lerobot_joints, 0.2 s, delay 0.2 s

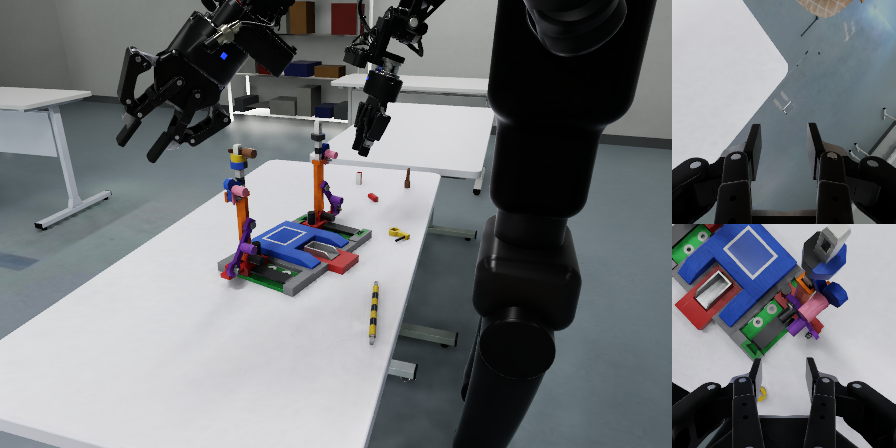R joints 126 -11 -51 100 -24 17 -8, 364 -78 197, 27 17 -95, 59 -81 2, 42. L joints -138 40 81 -90 -105 25 -1, 452 472 327, 53 39 -75, 39 67 63, 38. Camera 28 912 470, 34 -85 -40, -93 -37 0
{"right_j1.pos": 126.4, "right_j2.pos": -11.3, "right_j3.pos": -50.7, "right_j4.pos": 100.5, "right_j5.pos": -23.6, "right_j6.pos": 17.0, "right_j7.pos": -8.5, "right_grip.pos": 48, "left_j1.pos": -138.5, "left_j2.pos": 39.8, "left_j3.pos": 81.5, "left_j4.pos": -89.7, "left_j5.pos": -104.9, "left_j6.pos": 25.3, "left_j7.pos": -0.5, "left_grip.pos": 43}

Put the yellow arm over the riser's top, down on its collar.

{"right_j1.pos": 122.3, "right_j2.pos": -12.9, "right_j3.pos": -53.5, "right_j4.pos": 101.3, "right_j5.pos": -44.5, "right_j6.pos": 14.9, "right_j7.pos": 2.8, "right_grip.pos": 49, "left_j1.pos": -138.5, "left_j2.pos": 39.8, "left_j3.pos": 81.5, "left_j4.pos": -89.7, "left_j5.pos": -104.9, "left_j6.pos": 25.3, "left_j7.pos": -0.5, "left_grip.pos": 43}
